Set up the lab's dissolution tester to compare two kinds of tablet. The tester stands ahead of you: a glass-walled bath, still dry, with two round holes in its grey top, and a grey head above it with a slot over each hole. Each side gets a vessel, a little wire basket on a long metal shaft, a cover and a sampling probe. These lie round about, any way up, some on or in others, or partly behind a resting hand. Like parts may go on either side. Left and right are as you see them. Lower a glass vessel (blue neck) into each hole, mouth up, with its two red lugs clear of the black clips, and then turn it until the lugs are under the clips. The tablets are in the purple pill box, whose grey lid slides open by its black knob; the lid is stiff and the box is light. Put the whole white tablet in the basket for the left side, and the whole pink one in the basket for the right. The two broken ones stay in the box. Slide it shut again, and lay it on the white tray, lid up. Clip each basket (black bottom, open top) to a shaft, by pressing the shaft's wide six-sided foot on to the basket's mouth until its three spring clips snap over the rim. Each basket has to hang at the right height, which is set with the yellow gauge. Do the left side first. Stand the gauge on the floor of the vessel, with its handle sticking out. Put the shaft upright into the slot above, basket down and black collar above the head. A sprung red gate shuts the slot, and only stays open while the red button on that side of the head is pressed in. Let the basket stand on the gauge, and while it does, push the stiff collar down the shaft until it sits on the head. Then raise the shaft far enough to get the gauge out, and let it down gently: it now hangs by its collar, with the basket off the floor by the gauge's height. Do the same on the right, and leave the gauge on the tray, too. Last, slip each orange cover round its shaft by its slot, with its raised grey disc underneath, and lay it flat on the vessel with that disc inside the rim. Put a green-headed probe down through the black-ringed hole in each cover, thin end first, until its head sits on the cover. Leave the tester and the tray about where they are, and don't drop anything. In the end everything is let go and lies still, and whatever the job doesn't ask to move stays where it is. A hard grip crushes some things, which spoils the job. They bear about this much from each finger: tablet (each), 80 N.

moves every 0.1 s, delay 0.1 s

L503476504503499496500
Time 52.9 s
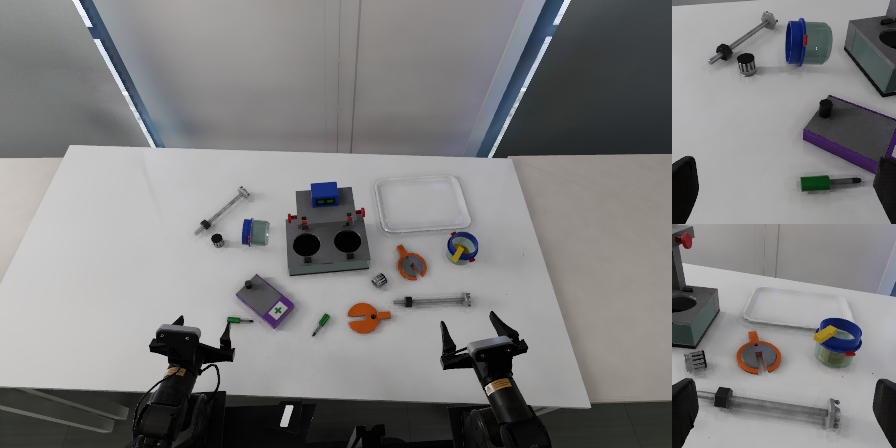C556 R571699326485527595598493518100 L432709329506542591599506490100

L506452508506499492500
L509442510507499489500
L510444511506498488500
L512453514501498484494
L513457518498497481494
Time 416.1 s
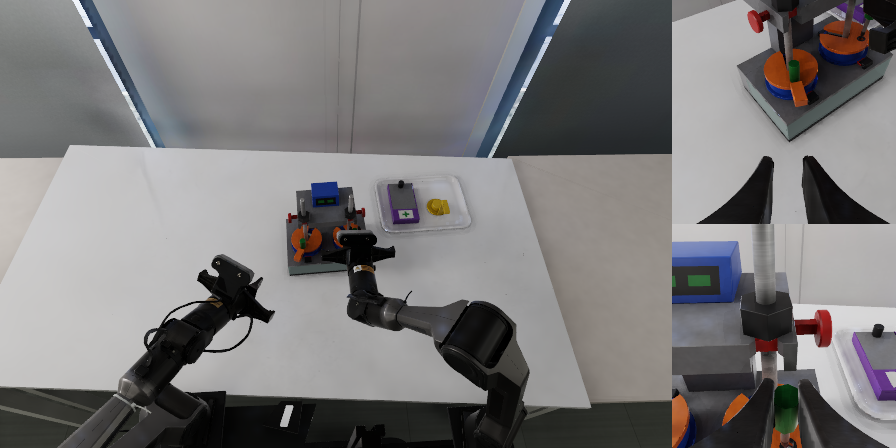C556 R515702382494530595600502506014 L461690346535557575587510451019

hold
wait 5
R499501500
R499502500
R499503500
R500503500500500499490
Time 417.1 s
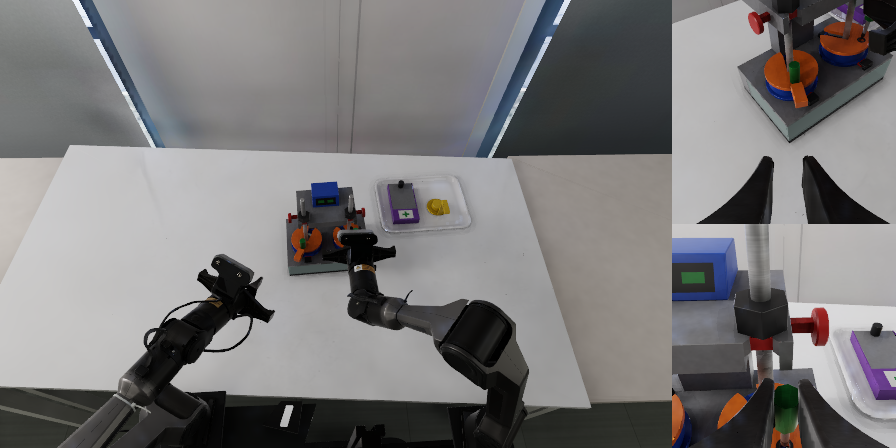C556 R515703383494530595600501505014 L461690346535557575587510451019

R500503500
R500503500
R500504500499500499490
R500503501
R500504501
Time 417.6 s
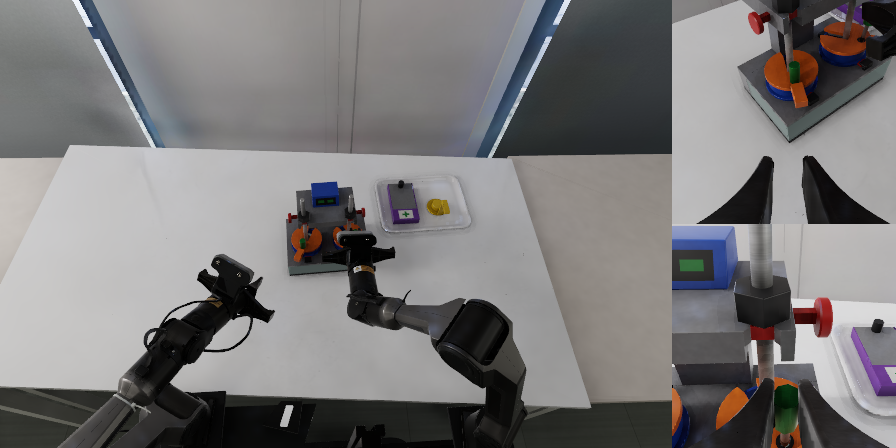C556 R515705383495531595600500506014 L461690346535557575587510451019

R500505501499501499490
R500506501
R500505501
R501504500
hold
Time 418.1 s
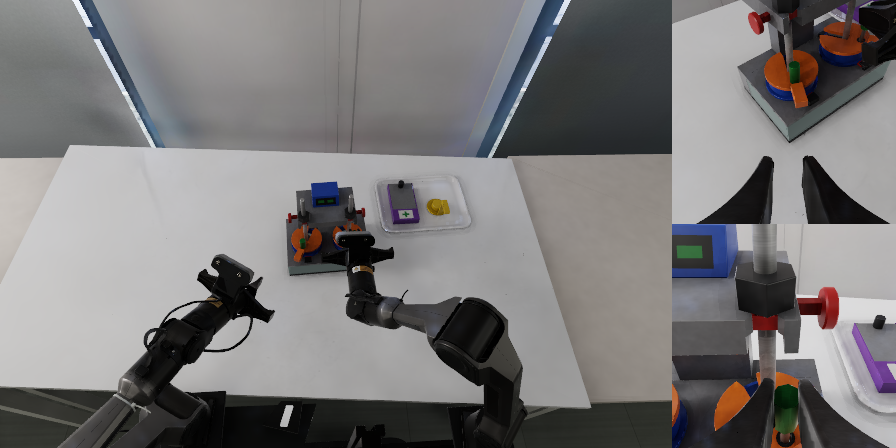C556 R515707383495532595600499506014 L461690346535557575587510451019

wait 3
R501502501499501499490
R500506502498501499490
R500509502497501499490
R500511502496500499490
R500511502497500499490
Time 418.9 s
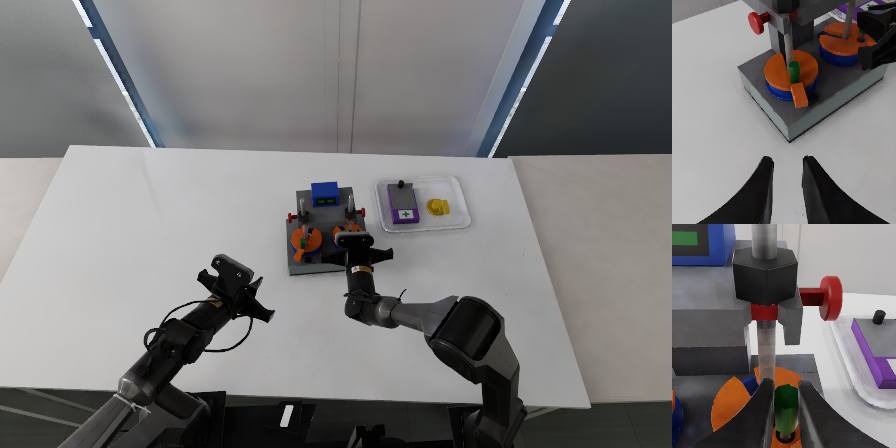C556 R515709384496533594600499505014 L461690346535556575587510451019

R500511501
R500510501498500499490
R500508501
R500505501
R499503500
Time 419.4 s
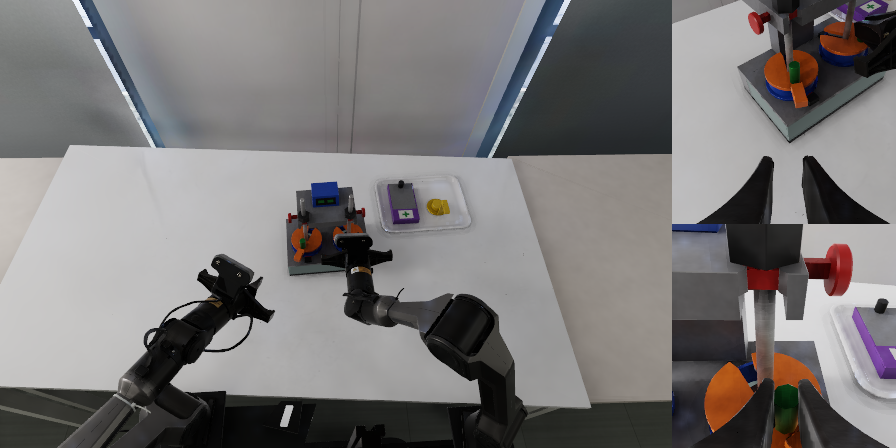C556 R515712384497536593600497504014 L461690346535556575587510451019

R499502500
R499502500
R499502500499500499520
R500502500499500499520
R500502500499500500515
hold
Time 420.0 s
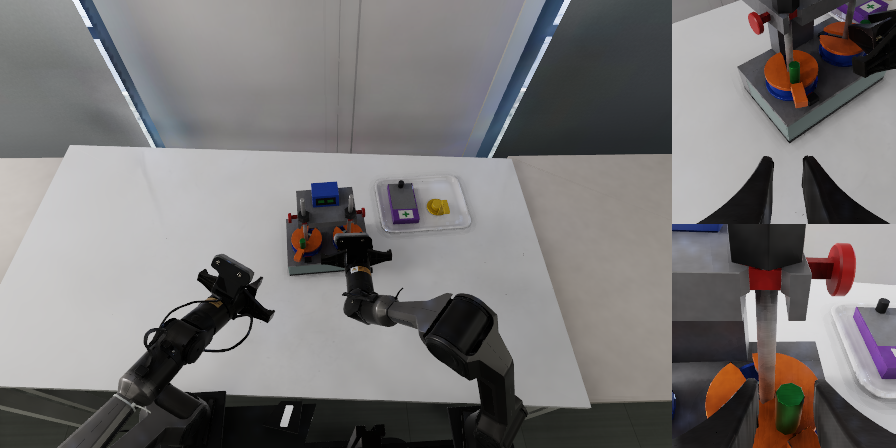C556 R514712385497536593600497505032 L461690346535556575587510451019

hold
hold
hold
R501490489
R501480478500499500500
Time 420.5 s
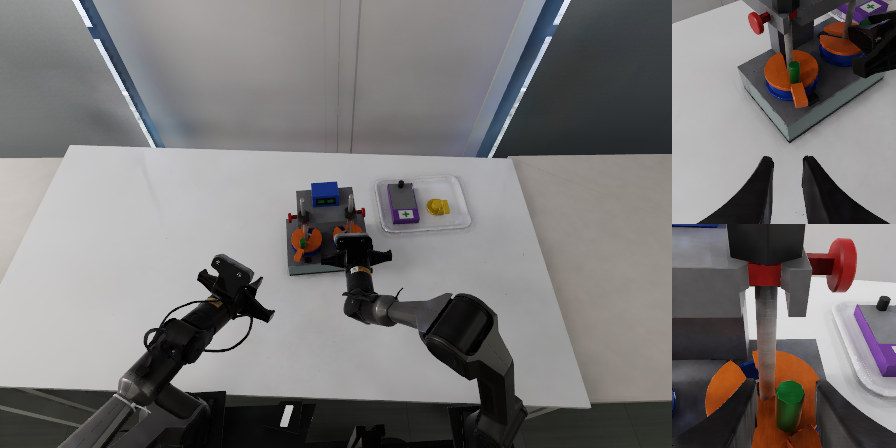C556 R515713384497537593600498504033 L461690346535556575587510451019

R505476471499495501500
R508477468497491502500
R514483466495485504500
R516487465493481505500
R518488463492479506500
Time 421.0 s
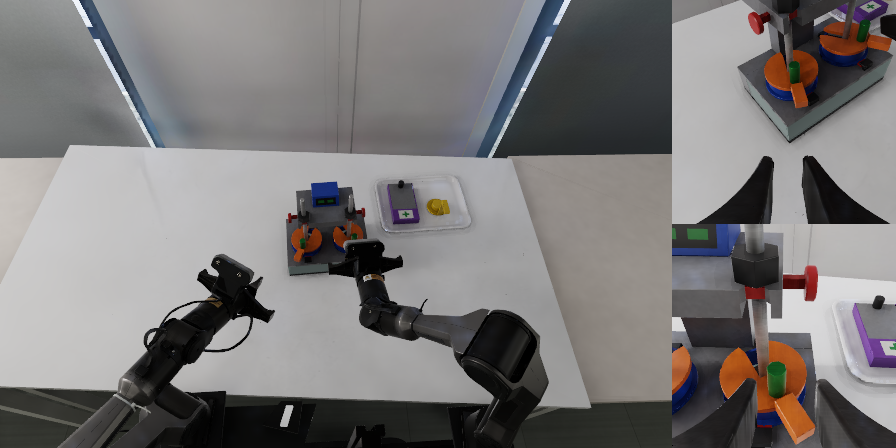C556 R518705373487540591599502514033 L461690346535556575587510451019

R519488462492480506500
R514491469494484504500
R515492468494486502500
R518492466494487500500
R519492465494487500500
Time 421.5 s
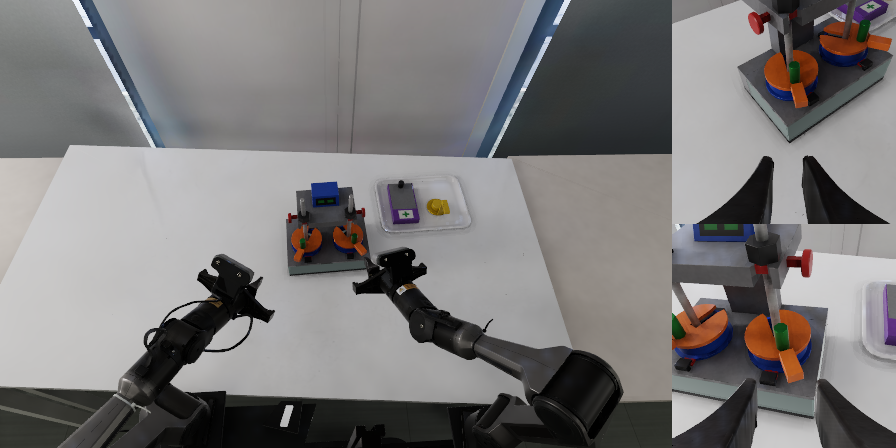C556 R527699359462547580592512536033 L461690346535556575587510451019

R520492464495488497505
R521492463496490495505
R520493465497491493500
R514497475498493494500
R512499479500495493500
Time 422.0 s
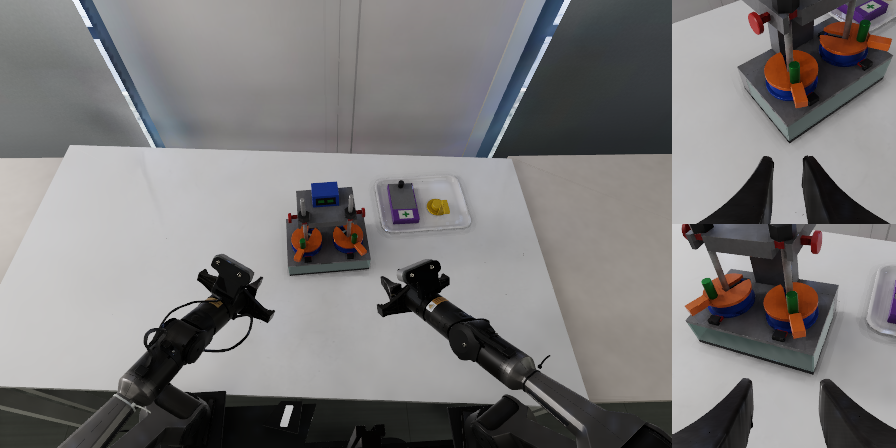C556 R533695347454552572587513547038 L461690346535556575587510451019

R511499481501496492500
R511498482501497493500
R510499485501498493500
R509499487501498494500
R506499488501498496500
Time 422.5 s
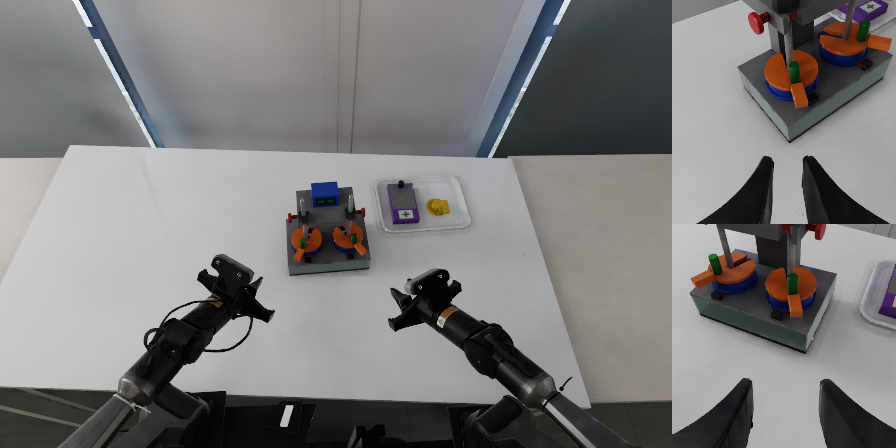C556 R538693341455556570586504551038 L461690346535556575587510451019

R505499489501498497500
R504499490500498497500
R504500490500497497500
R504500491500497497500
R502499494501498498500
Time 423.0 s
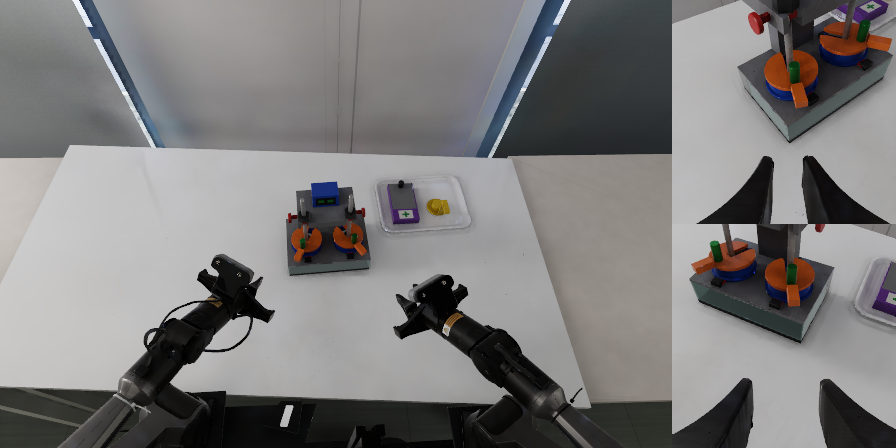C556 R540692337456558569584500554038 L461690346535556575587510451019

R501500497
R500499498
hold
R499499498
R499499498
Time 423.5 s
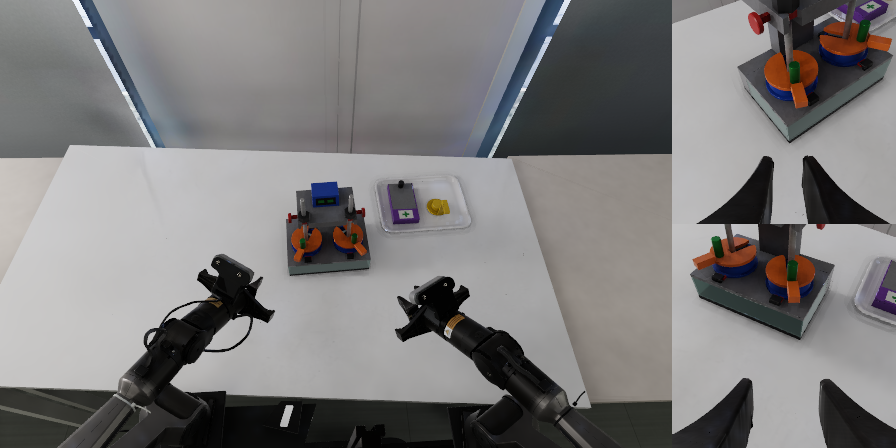C556 R541692337457559569584499554038 L461690346535556575587510451019

hold
hold
hold
hold
hold
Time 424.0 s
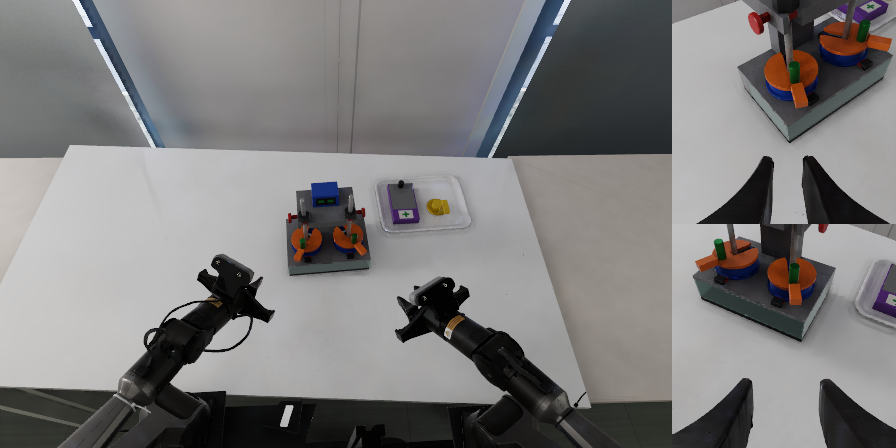C556 R540692336456558569584499554038 L461690346535556575587510451019

hold
hold
hold
hold
hold
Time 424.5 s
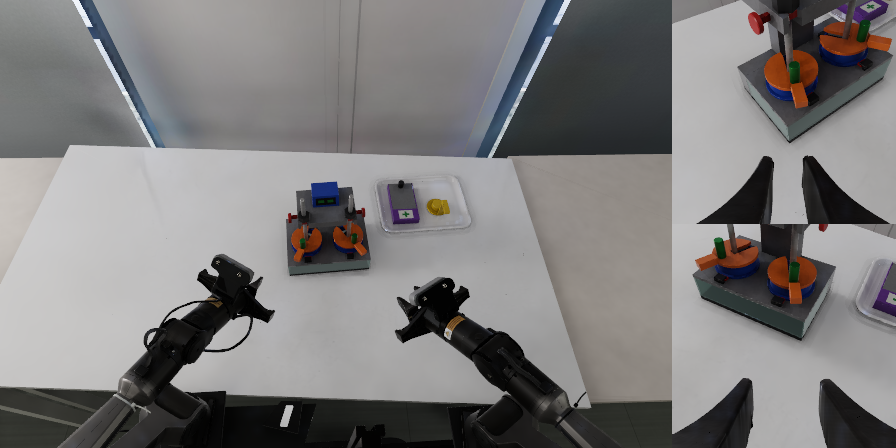C556 R540692336456558569584499554038 L461690346535556575587510451019

hold
hold
hold
hold
hold
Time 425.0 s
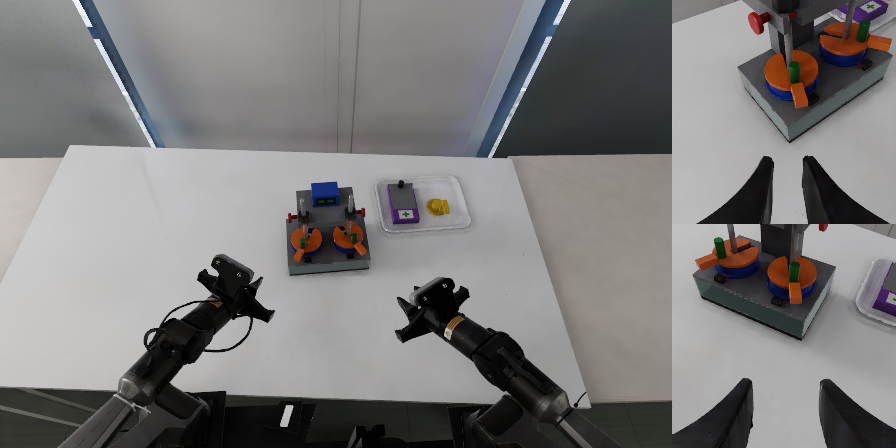C556 R540692336456558569584499554038 L461690346535556575587510451019

done
